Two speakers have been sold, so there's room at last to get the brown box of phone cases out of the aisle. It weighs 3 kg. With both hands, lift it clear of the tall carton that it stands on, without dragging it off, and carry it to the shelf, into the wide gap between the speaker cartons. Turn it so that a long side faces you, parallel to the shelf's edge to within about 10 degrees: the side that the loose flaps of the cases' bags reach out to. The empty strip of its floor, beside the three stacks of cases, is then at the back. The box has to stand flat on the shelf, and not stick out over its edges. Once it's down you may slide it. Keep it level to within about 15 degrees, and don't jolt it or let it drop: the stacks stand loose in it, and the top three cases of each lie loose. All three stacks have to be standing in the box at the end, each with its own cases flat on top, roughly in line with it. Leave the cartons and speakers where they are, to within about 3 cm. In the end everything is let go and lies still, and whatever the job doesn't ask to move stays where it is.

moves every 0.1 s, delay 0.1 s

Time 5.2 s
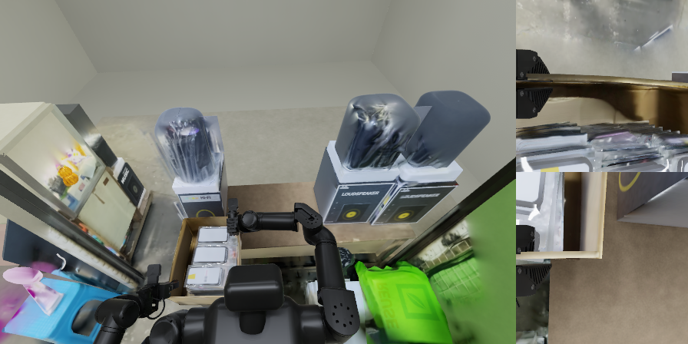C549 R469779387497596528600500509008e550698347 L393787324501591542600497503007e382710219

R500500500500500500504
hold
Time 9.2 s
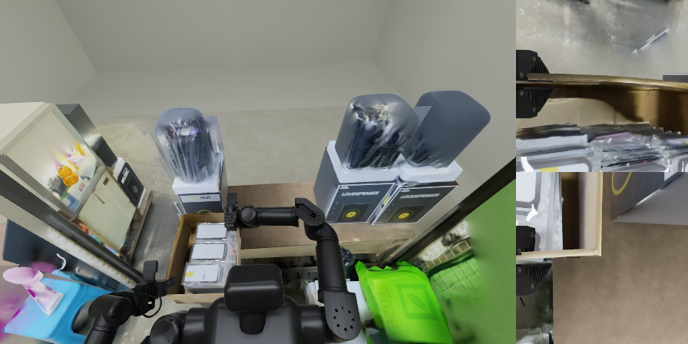C549 R469768387499596528600500505007e550690348 L393776324500591542600499504006e380706219

R510501499 L509500500
R514501498 L513500500
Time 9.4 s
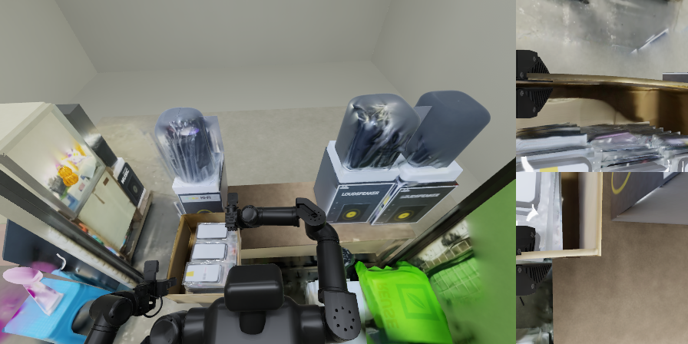C549 R470768387499596528600500504007e551690348 L394775324499591542600499504006e380706219

R520501498 L518501501
R524501497500501500494 L522501501500501500494
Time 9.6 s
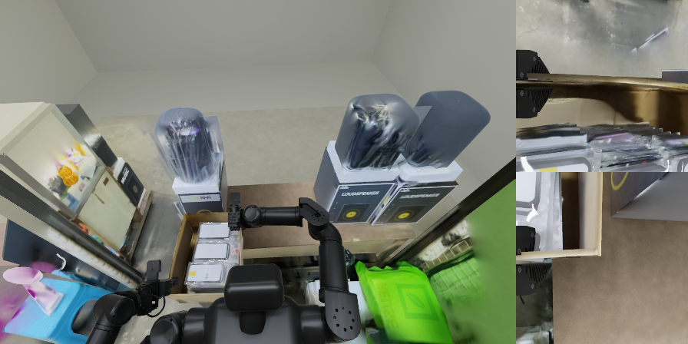C549 R473768387499596528600500504007e553689348 L396775324499591542600499504007e380706220

R530502496 L526501501500503500494
R533503495499502500494 L529502501
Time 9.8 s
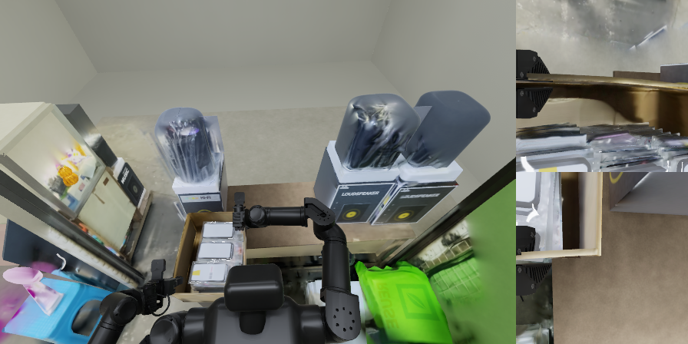C549 R479768387499596528600501503007e560689348 L402775325500590543600499503007e378706221

R538502496499503500494 L533502503499503500494
R541502496499503500494 L536502505499504500494
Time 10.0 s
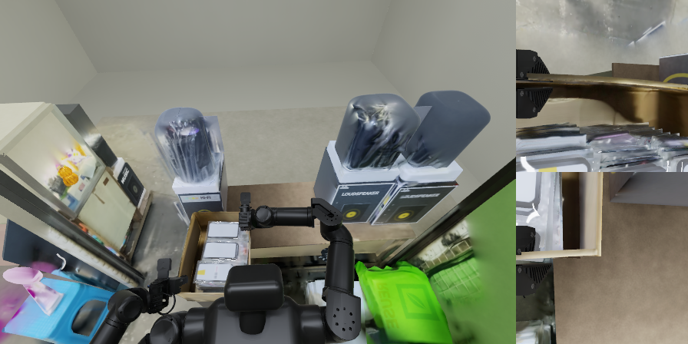C549 R484768387499596528600501502007e565689347 L406775326500590543600499502007e377706223

R544502496499504500494 L537502508499505500494
R546502495499504500494 L537502509499506500494
